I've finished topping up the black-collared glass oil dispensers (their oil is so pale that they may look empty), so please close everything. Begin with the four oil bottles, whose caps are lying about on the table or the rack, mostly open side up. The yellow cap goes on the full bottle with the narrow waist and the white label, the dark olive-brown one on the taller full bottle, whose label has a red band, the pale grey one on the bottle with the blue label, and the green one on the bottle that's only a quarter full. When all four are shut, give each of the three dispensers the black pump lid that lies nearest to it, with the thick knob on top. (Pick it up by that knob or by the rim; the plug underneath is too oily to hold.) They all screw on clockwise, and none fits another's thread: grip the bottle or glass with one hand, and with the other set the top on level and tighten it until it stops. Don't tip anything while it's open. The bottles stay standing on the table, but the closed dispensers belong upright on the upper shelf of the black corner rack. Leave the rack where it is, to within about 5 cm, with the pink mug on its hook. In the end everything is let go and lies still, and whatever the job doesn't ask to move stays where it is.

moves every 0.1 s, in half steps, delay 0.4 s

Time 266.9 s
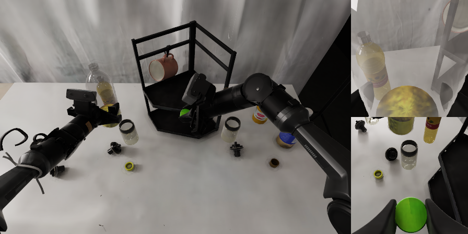C552 R502615342432568527531494595031 L442624363519541589597503478075

L608458457513558487490
L602474457511560487490
L596488458507560488490
L584504460505558488490
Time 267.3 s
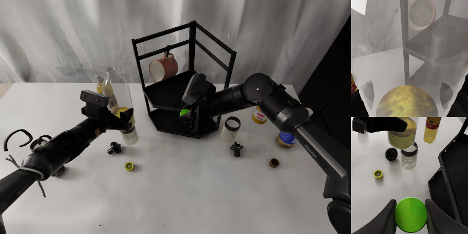C552 R502615342432568527531494595031 L456623359538540583590503457075

L576512461504558490490
L568520463507558488490
L562522463507558488490
L556522463509556488490
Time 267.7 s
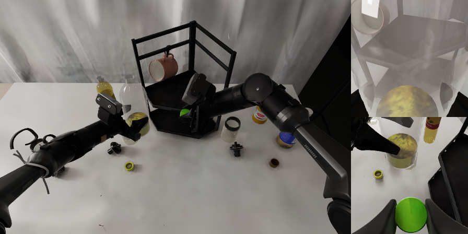C552 R502615342432568527531494595031 L470626352561538569574502433075

L554522464509554486490
L548524464509548486490
L545526466507544486490
L537532472507534486490
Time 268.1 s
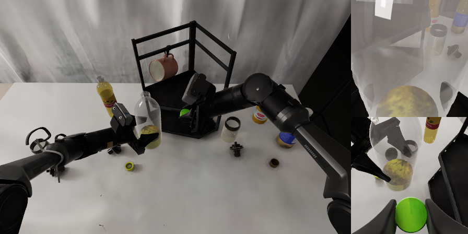C552 R502615342432568527531494595031 L480637346578540548552499415075

L529534479507526484490
L525508485507518484490
R490498490496494498500 L520496493505512484490
R481496483494488496500 L518488499505506482490
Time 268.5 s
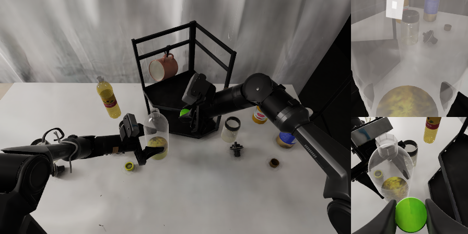C552 R502615342432568527531494595031 L486649341587539529531499405075

R473494471492482494500 L516486501505504482490
R472492465492480492500 L514480501505504484490
R474492465492480492500 L514482501501504486490
R485494477494488494500 L512482499501504488490
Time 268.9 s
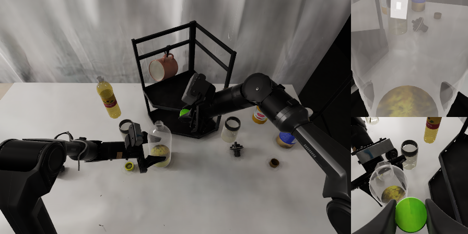C552 R501615342432569526530494595031 L487659338589540522524500403075

R485500487496492496500 L510486500500502490490
R486502495 L508490500500502492490
R484504497 L506494500498502494490
R484504497 L506498500
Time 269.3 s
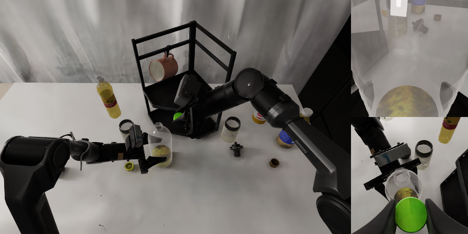C552 R497614337432572516520497598031 L488660338590536522523501403075

R484504499 L506502500498502498490
R484502503 L504506500
R488498505 L504506500
R492496504 L504504500
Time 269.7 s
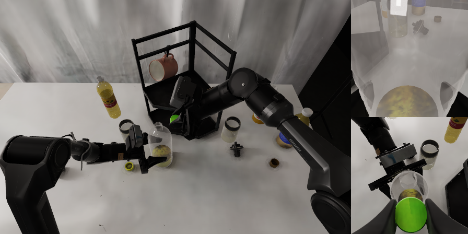C552 R494615336433573513518499598031 L488660338591535522524501403075

R496494504 L504504498
R498492504 L504504498
R498492504 L504504498
R498492504 L504504498
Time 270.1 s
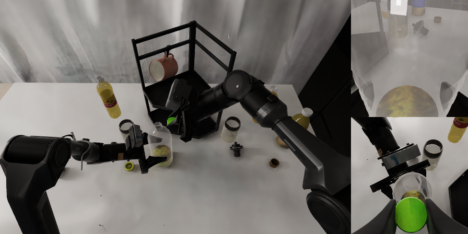C552 R492617336433573512517499599031 L488660339591535522524500403075

R498494502 L504504498
L504504498
L502504498
L502504498
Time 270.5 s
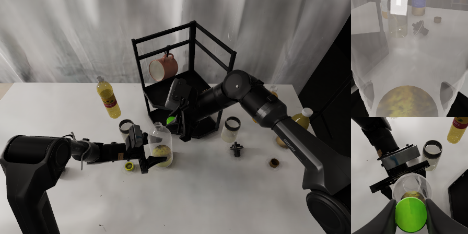C552 R492617336433573513518499598031 L488660339591535522523500403075

L502504498
L502504498
L502504498
L502504498
L502504498
L502504498
R480504507498500496500 L502504498
R458506512498500492500 L502504498
R443512513496500490500 L502504498
R444516506493498488500 L500504498
R464516502494498490500 L500504498
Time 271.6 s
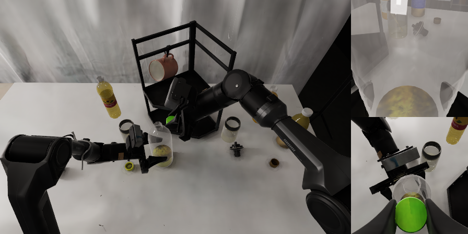C552 R491616336433573514518498598031 L488660339591534522523500403075

R486518499496498492500 L500504498
R498518496496498494500 L502504498
R504520496 L500504498
R504520496 L500504498
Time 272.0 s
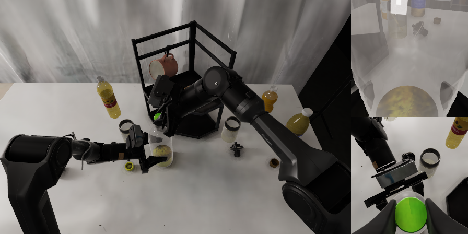C552 R482617339436575514518498598031 L488660339591534522523500403075

R504522496 L500504498
R504524498
R502524498
R502522498 L500504498
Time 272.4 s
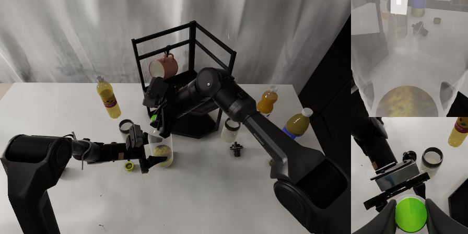C552 R481619339437577512518498598031 L488660339591534522523500403075

R500520498 L500504498
R500516498
R500512498
R500504500502514502500 L500502500498484502490
